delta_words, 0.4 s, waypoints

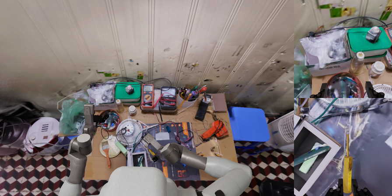R 38 1206 191, -28 96 10, 70 13 70, 15. L -281 1019 401, 10 56 82, 99 -2 -11, 70. Camera 1292, -1 90 44, 100 1 0

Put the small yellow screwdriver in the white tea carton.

R left 48 up 5 near 49 tipnear 11 cw 29 close 15
